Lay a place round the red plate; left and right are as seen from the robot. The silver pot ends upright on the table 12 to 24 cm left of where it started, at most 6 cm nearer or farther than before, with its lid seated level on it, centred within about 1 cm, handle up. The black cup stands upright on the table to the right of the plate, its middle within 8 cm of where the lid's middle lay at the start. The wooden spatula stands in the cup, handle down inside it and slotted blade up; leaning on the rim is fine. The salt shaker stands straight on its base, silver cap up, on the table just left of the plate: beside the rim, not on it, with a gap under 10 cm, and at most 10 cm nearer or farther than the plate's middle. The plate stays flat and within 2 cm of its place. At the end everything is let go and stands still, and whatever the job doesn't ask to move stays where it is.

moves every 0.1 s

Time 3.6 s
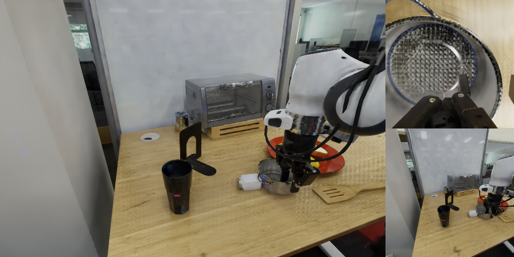C524 R566593355501600499519499402042e631448302

R500505495501503501500
R499501495501503501500
R499499495501503501460
R500499495501503501460
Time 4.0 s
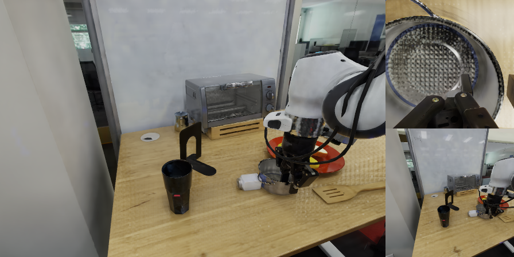C524 R565594355501600499519499402033e630448302

R501500495501503501462
R502500496500502501472
R503499498500501500481
R502498499500501500491
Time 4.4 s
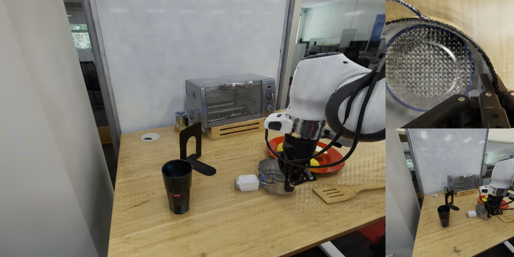C524 R565595354500600500517500401005e630448302

R502497500500501500495
R502497500500500500495
R501491500500500500495
R500486500
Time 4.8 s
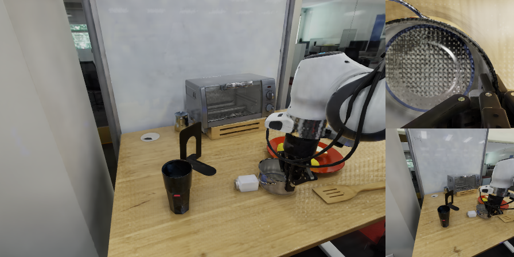C524 R565594354500600500516500401005e631448301

R500476500
R501469499
R502467499
R501469499
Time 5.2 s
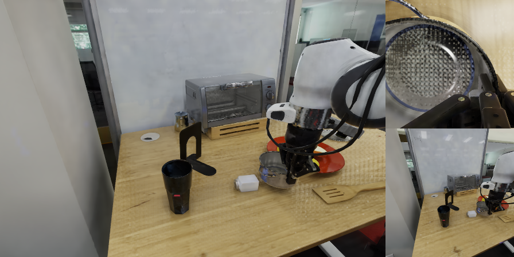C524 R565587354500600501516501401005e635446298

R501478499
R500488499
R500495499
R500499499
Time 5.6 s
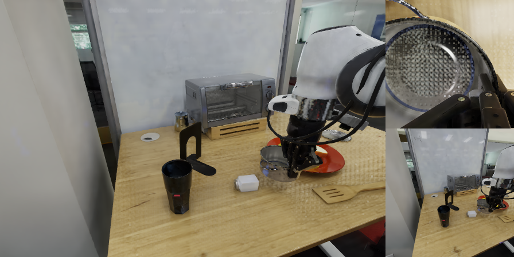C524 R565583354499600501516501401005e638445295

hold
hold
hold
R498498500
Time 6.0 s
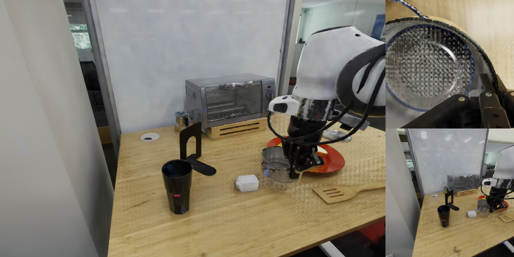C524 R566583353500600500516500401005e638445295

R497498501
R497499501
R498500501
hold
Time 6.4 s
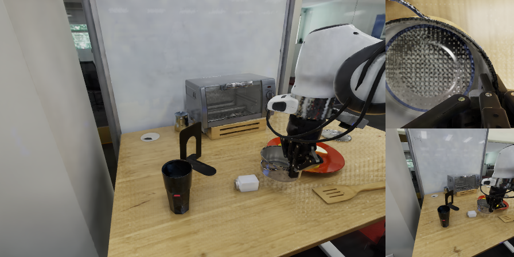C524 R566582354500600500516500401005e638445295

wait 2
R493501492
R486501483
R477501472
R471501464
R468502460
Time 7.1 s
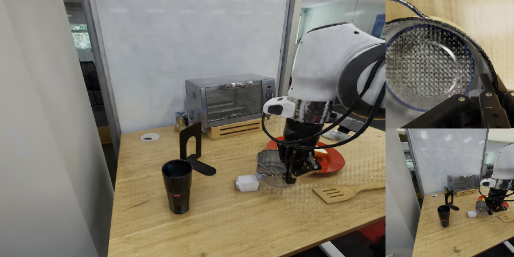C524 R560582346500600500518500402005e638445294

R477502471
R477502472
R476502472
R472502467
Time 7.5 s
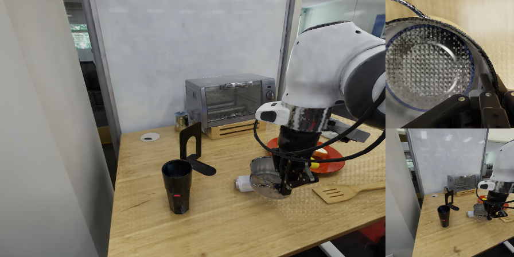C524 R553582337500600500518500402005e636446293

R476502471
R475502470
R474502469
R471502465
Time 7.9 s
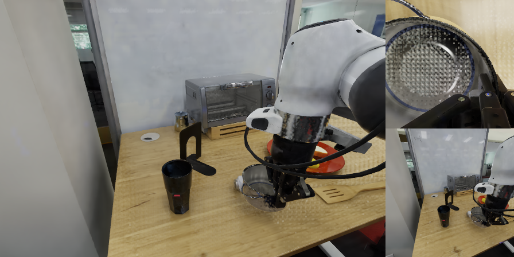C524 R545582327500600500518500402005e633446293

R475502471
R474504470
R474506469
R477507473
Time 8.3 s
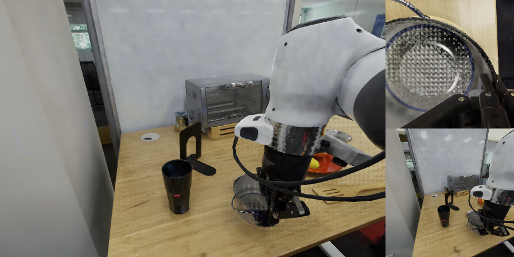C524 R538582318500600499517499401005e629447293

R483518482
R490528491
R494533500
R495535503
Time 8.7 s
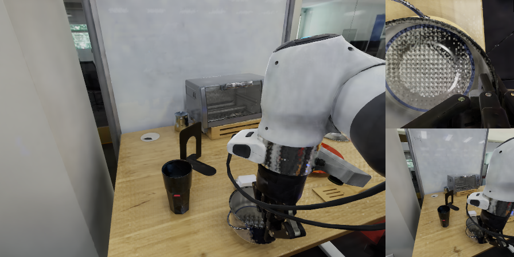C524 R536588313502600498517498401005e624448294

R495526503
R495516504
R495507505502500502495
R495502506503500502495
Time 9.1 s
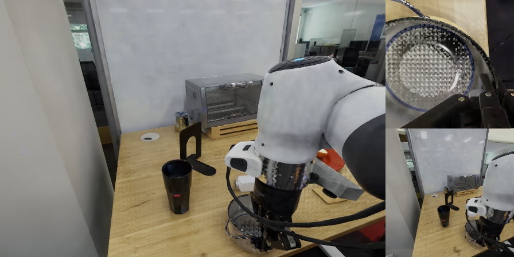C524 R535593313502600498517498401005e620450297

R497501505
R499501503
R500501501500500501531
R501501500500500500531
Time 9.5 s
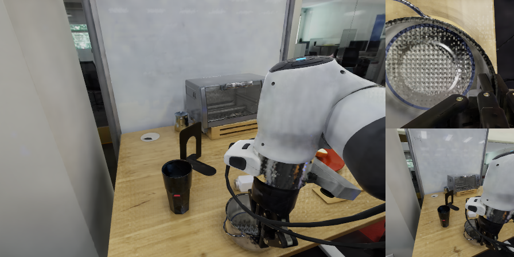C524 R534593314500600500516500401012e620450297

R501501499500500500529
R502502498500500500519
R501491498500500500510
R501481498
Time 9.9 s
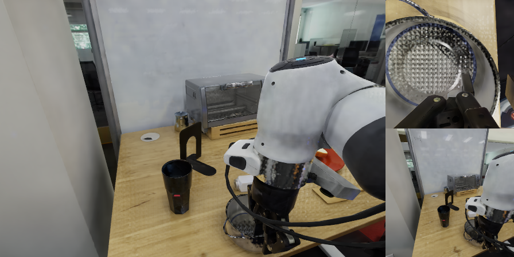C524 R534593315500600500517500401036e621450297

R501459502500500500516
R502440506499500499516
R503425510499500499537
R503418512498499499528
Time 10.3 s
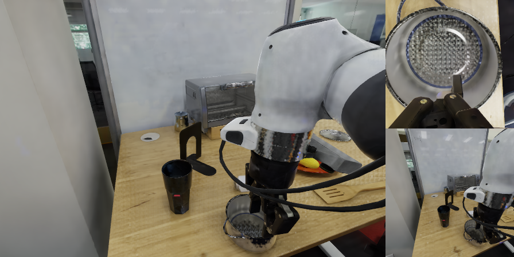C524 R532580318500600502515502401056e627448293

R505429509498499500536
R506443506497498499530
R507465500497498499521
R506482497496498499511
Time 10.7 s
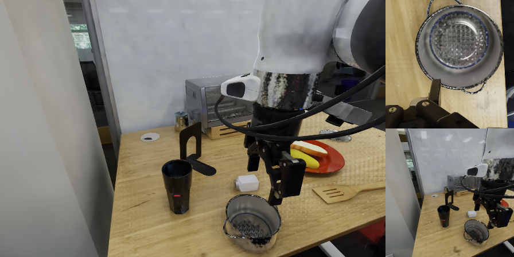C524 R532564322499600504514504401087e635445289

R505492494496498499500
R505496494496498499500
R505496494496498499500
R505496494496498499500
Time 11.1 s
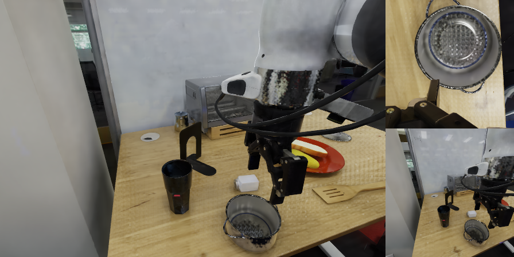C524 R532563321500600502515502401088e636445289

R504495495497498499500
R503495497
R501495498
R500497498
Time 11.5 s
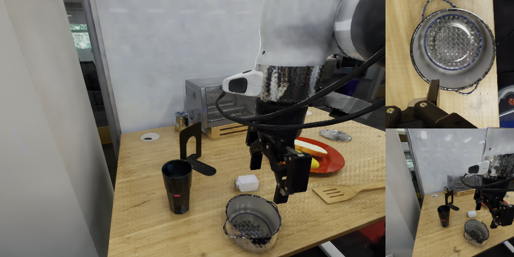C524 R533562321500600500516500401088e636445289

hold
hold
hold
hold
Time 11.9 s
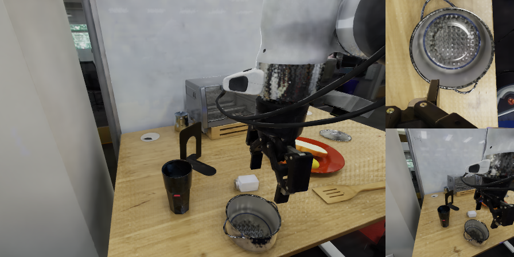C524 R533562320500600500517500401088e637445289

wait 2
R500504504500500498500e494501504
R499510513501499492500e479504512
R496518528503497484500e459510527
R492527547505496476500e438520546
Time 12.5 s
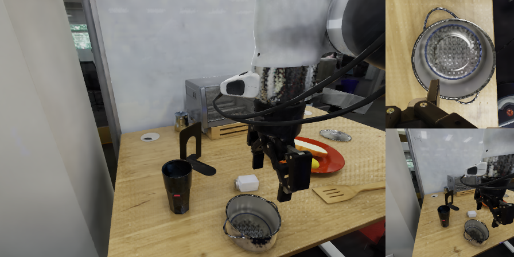C524 R536563323509600501519500402088e633446292

R488535567505497472500e423532566
R486539582505500471500e420546583
R486540592504504473500e427557595
R488536594503507477500e441563595
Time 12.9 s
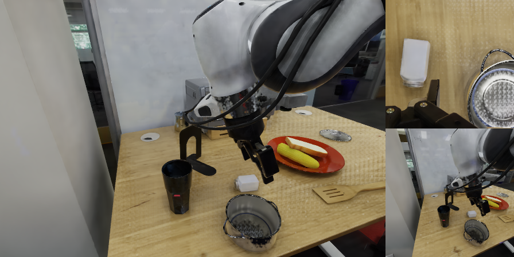C524 R538571346538592508522500402088e616455308

R490530584503509483500e457562585
R490523562502509490500e473551564
R488514535502507496500e484535541
R487506515502504499500
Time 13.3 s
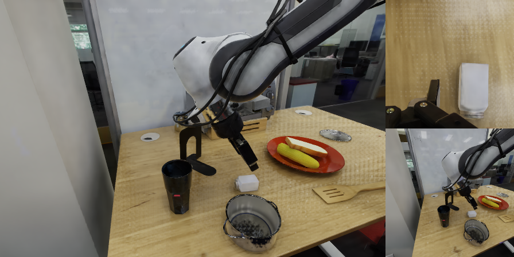C524 R539578364550586505515497401088e608467326

R487500505503502500500
R489498502503501500500
R491499503503501501500
R493502505503501501500
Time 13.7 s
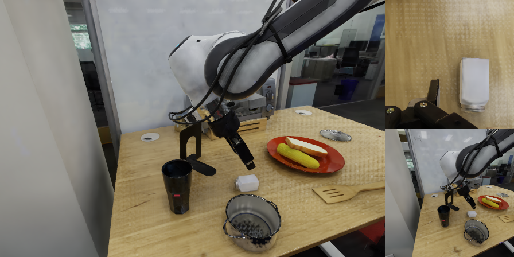C524 R537577364550586506515498401088e607468327

R495503504
R497504503
R499503502
hold
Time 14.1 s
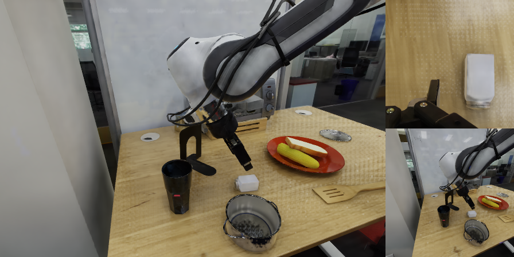C524 R536578365550586507514500401088e606470328

hold
hold
hold
hold
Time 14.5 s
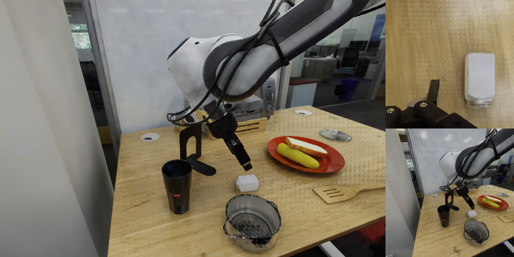C524 R535578365550587506514500401088e606470329

hold
hold
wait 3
R501509500500501500472
R502519499500502500472
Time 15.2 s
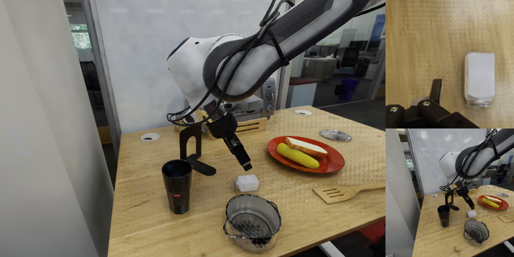C524 R535578364550587506513500401080e606470329

R502531498500503500476
R502542498500504500485
R502546500500503501495
R503547501
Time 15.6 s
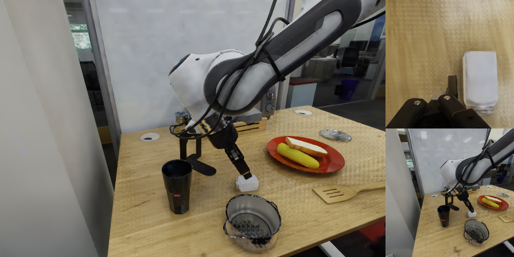C524 R537587364551586504510499400060e605473331

R503542501
R504538501
R502526500
R500517500
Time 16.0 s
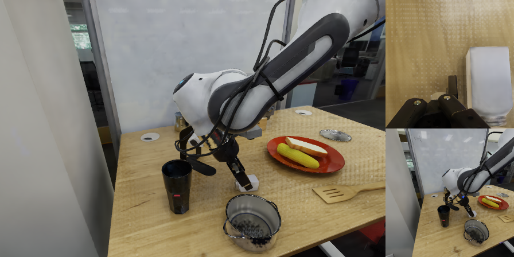C524 R539596364551586503509498400060e603477334

R499509500
R498506501
R498505501
R498505501
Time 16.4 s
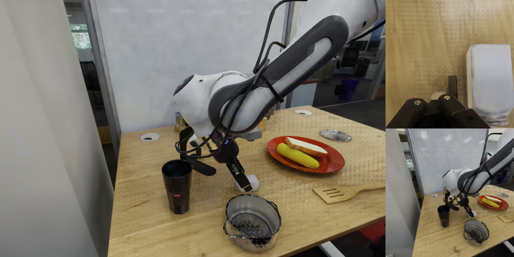C524 R538597364550586503509498400060e603477334

R500505500502500501460
R501503500502500500460
R501501499501500500460
R501499500501500500460
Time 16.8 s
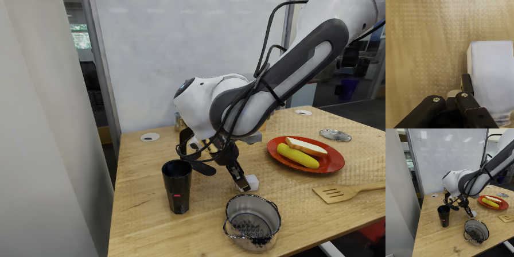C524 R538599364550586504509500400036e603477334

R501498500500500500463
R501498501500500500466
R501491501500500500466
R501485500500500500466
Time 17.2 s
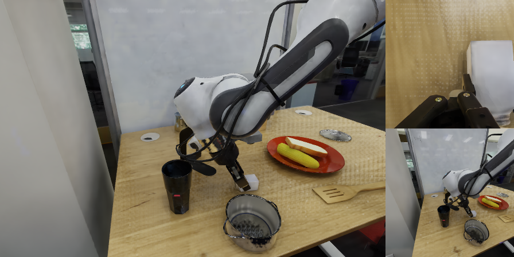C524 R538598364550587505509500400034e603477333

R501473500
R502464498
R503463496
R504465493497500498490
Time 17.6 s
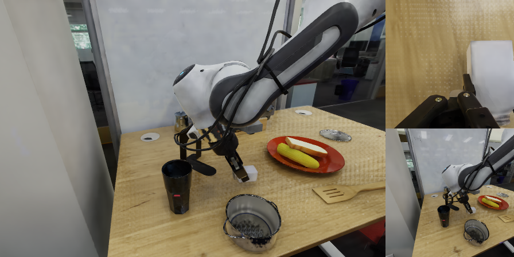C524 R537590366549587508509504400034e604473331

R505476491496500498490
R505486491495500498490
R506493491494500498490
R505496491494500498490
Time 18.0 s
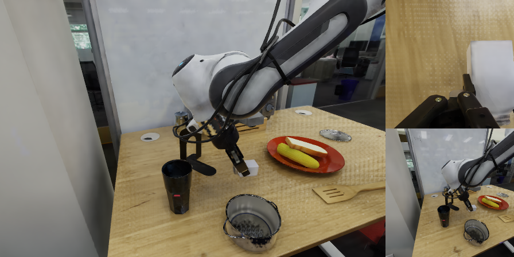C524 R537586366549587509508505400034e605471330

R505497491494499498490
R504496492494499499490
R503497494495500499490
R502497497497500500490
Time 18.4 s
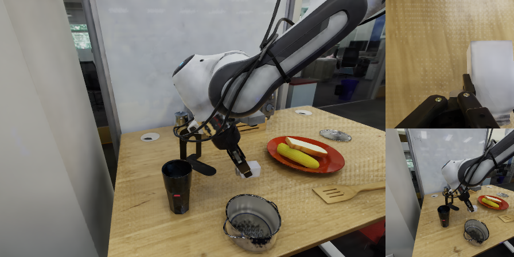C524 R538586364550586505509501400034e606471330

R501498499
hold
hold
hold
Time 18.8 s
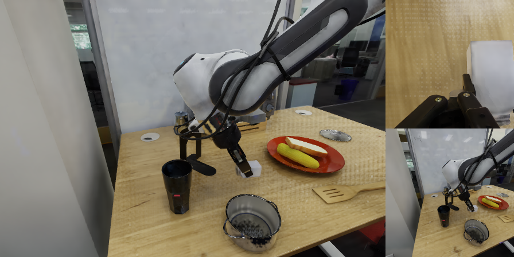C524 R538586364550587504509500400034e606471330

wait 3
R501500500498498501490
R503499500495496502490
R506499500491491505490
R509499501487488507490
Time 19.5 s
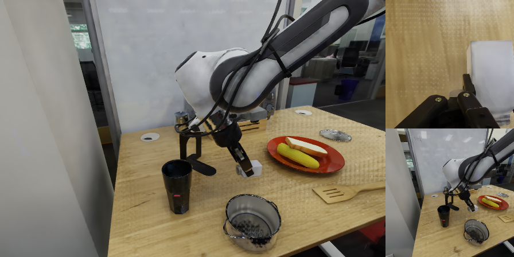C524 R539585364549587501514494401034e608470331

R511500501485485510490
R512501501484484511490
R512501500484483512490
R512501498484483512490
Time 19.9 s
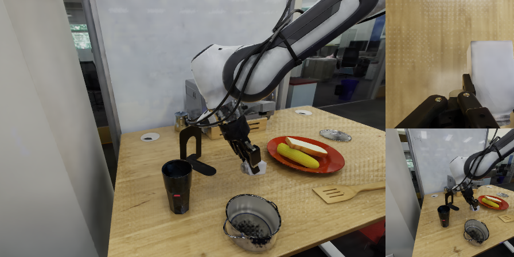C524 R543584364541591492530478407034e615467333

R511501498483483512490
R510501498483483512490
R509501499483483512490
R509501499484483513490
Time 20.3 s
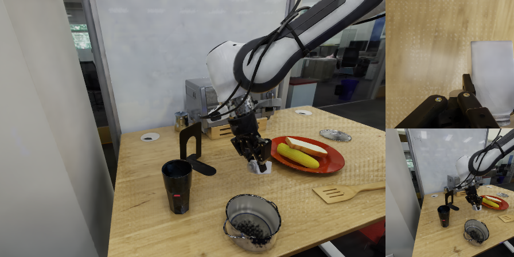C524 R547584364534592481548465419034e621466334

R508501499484483513490
R508500499484483513490
R508500500484483513490
R507500500483483513490
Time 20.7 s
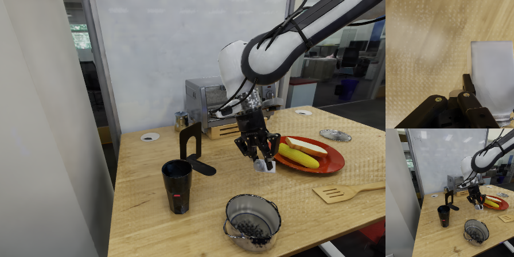C524 R551583364528591470565459436034e626465337

R507501499483483512490
R507501498482483511490
R506502498481483511490
R505502499480483512490
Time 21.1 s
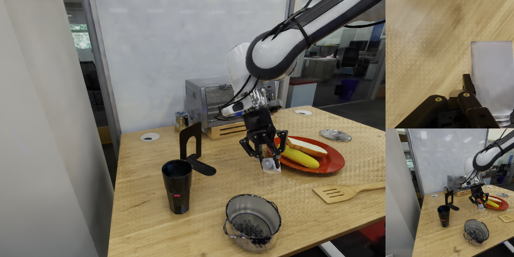C524 R556582363527588460579456456034e630466339

R503501501480484512490
R501500502479484512490
R501499503479484512490
R500499503479484512490
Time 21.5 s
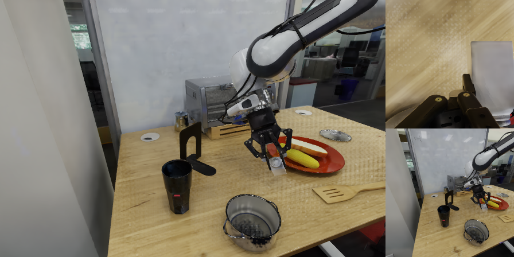C524 R560582362527582449588458480034e633471345

R500500503479485513490
R500500503479485513490
R501500504479485512490
R501500504479485512490
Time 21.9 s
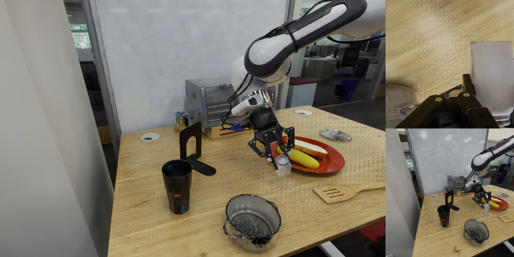C524 R563581362529573438594465503034e635477350

R501501505479485512490
R502502505480484512490
R503503506480484512490
R504504507480484512490
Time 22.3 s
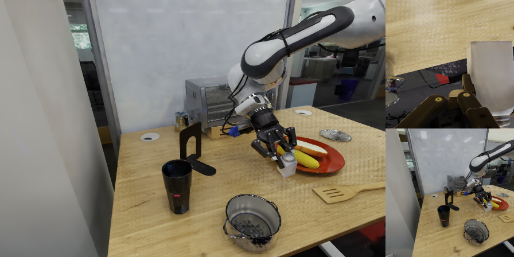C524 R566579361533563429594478524034e635484355

R505505509481484511490
R505507510482483511490
R503513510484485510490
R502518509486486508490
